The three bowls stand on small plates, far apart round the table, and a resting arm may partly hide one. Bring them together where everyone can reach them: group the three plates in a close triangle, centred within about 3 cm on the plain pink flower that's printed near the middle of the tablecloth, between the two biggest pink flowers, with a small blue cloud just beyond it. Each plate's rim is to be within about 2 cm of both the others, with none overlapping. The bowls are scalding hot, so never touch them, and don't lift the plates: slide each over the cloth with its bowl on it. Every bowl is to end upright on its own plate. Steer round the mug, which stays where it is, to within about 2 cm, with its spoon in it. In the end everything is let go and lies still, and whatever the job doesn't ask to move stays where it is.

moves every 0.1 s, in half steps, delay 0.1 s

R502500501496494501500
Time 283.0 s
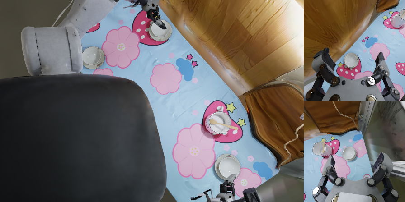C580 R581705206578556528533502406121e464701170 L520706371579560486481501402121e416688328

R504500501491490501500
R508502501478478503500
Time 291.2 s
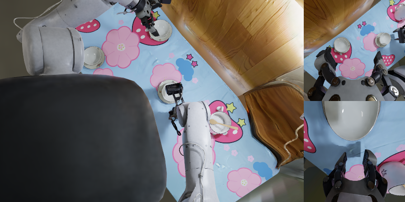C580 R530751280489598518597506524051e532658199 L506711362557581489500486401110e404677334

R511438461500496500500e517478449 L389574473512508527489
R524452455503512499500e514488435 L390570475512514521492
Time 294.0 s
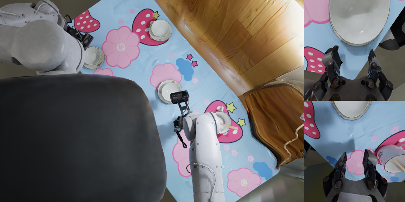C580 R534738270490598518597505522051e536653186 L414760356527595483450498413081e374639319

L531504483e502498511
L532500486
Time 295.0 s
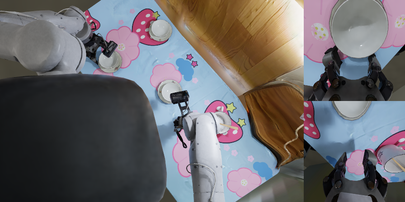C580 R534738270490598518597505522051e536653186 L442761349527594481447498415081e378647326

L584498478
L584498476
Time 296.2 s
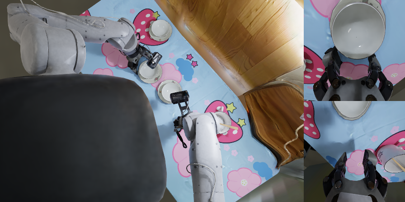C580 R534738270490598518597505522051e536653186 L488761336527594480446497416081e400668342

L507500498
hold
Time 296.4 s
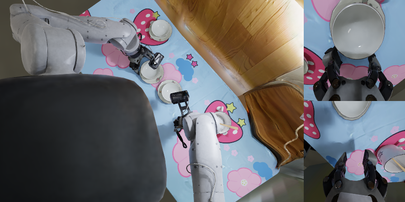C580 R534738270490598518597505522051e536653186 L489761336527594480446497416081e401669342

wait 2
L492498506
L484498509
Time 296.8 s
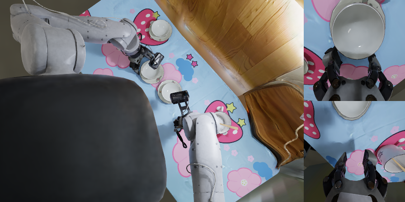C580 R534738270490598518597505522051e536653186 L489761336527594480446497416081e401668342

L471488516
L463478521
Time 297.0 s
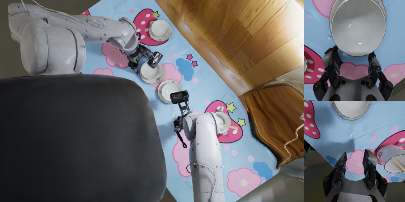C580 R534738270490598518597505522051e536653186 L487760337527594479446497416081e400667342

L464456524
L467438523504498501500
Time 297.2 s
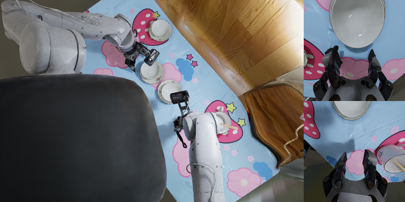C580 R534738270490598518597505522051e536653186 L484757339527594479446497416081e397663343

L489430557509504499500
L506432589510510495500
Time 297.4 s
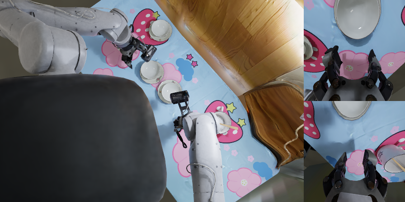C580 R534738270490598518597505522051e536653186 L481752341527594480447498415081e394660343

L528450617508516490500
L538468623504520489500e545460566
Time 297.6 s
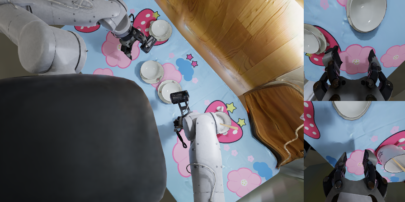C580 R534738270490598518597505522051e536653186 L483744352528594481441501419081e395655347

L547482630502522488495e563462574
L547490628500526487495
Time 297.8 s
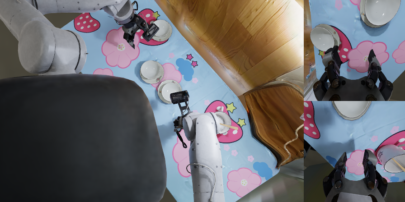C580 R534738270490598518597505522051e536653186 L487742364532592479435505424080e400652353

L548502626498526487500
L550506627498528487500e622448577
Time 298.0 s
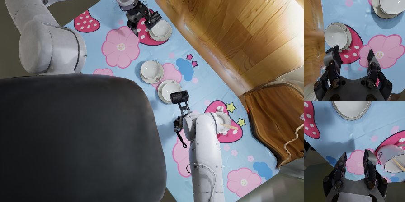C580 R534738270490598518597505522051e536653186 L493741377534590475428508431077e408649360

L543520629499532489500e642480561
L532528642501538492500e669538530
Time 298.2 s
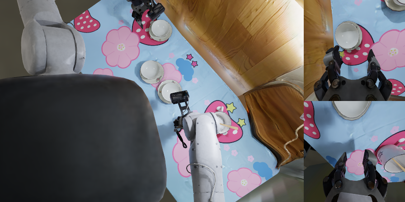C580 R534738270490598518597505522051e536653186 L498743386536588470423511438077e418647365

L519530606502526511500e647548510
L514530566502518530500e637528507
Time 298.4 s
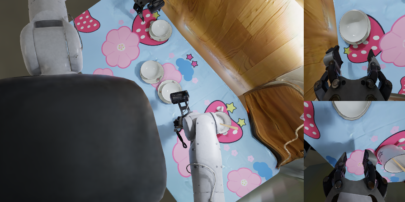C580 R534738270490598518597505522051e536653186 L499747396534588467417512445076e428650368

L518514529504508531500e599486513
L518498508507500523500e557456517
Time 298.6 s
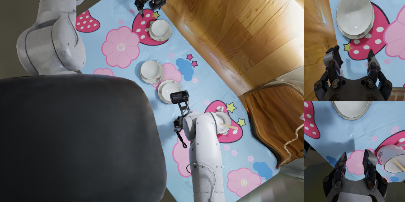C580 R534738270490598518597505522051e536653186 L499750400525591466414504448076e439651369

L502494505506498513500
L492496504504502506500
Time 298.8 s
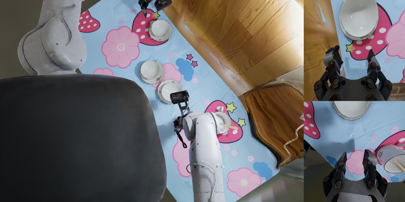C580 R534738270490598518597505522051e536653186 L501749401520592468415500448076e444649370

hold
hold
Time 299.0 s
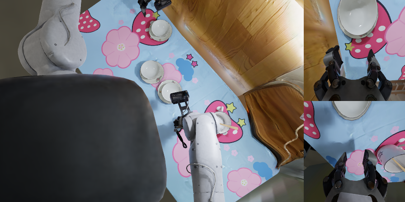C580 R534738270490598518597505522051e536653186 L500749401518593469414499448076e444647370

hold
hold
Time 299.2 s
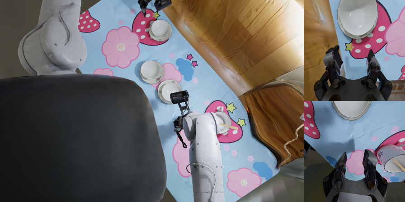C580 R534738270490598518597505522051e536653186 L500749401518593469414499448076e444647370

L501510498
L501522498
L502544494
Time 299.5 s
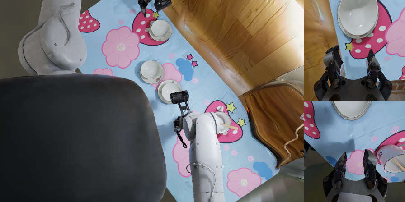C580 R534738270490598518597505522051e536653186 L500750401517594469414499448076e445648370

L505560491
L511550480
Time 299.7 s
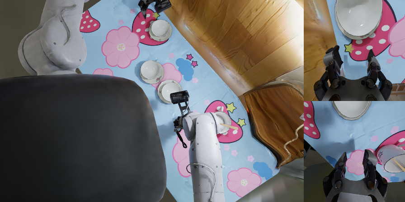C580 R534738270490598518597505522051e536653186 L500755401518594469414499449076e447651369

L515534474
L517518474
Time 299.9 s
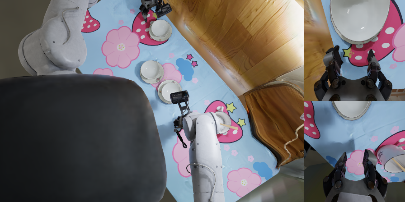C580 R534738270490598518597505522051e536653186 L502760399517594469414499448076e449654368

L517508470
L517502470500502500500e501488504
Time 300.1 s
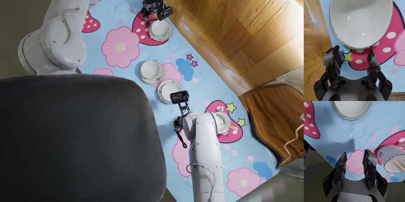C580 R534738270490598518597505522051e536653186 L503761396517594470414499448076e449654367

L517500470500506500500e504484506
L524500462503512503500
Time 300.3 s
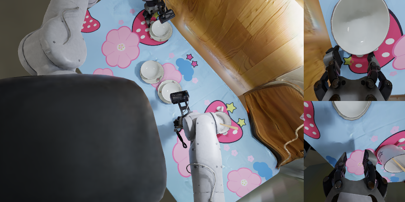C580 R534738270490598518597505522051e536653186 L505761394518594469414499448076e449654368

L534500450503512503500
L543500434501516503500
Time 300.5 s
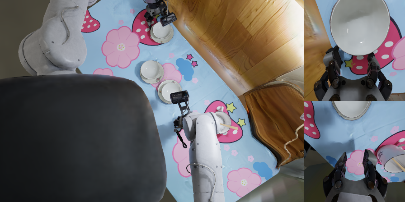C580 R534738270490598518597505522051e536653186 L507761390514595471412499452077e449653368

L549500430502518501500
L551500424502518501500
